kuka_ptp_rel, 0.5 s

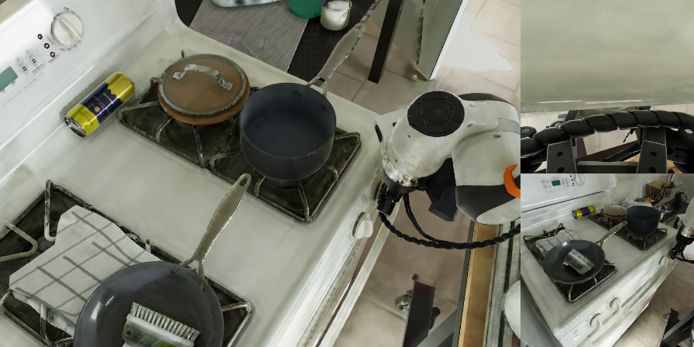R joints -20 -7 1 -167 -42 161 28, 323 -112 -60, 2 -23 -97, -15 -96 22, 51. Camera 380 452 785, 20 -51 -84, -93 -36 0

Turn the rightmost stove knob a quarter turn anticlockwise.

PTP_REL {A1 -0.02, A2 -0.08, A3 -0.05, A4 -0.04, A5 0.50, A6 0.02, A7 -0.80}
GRIP(65.9)
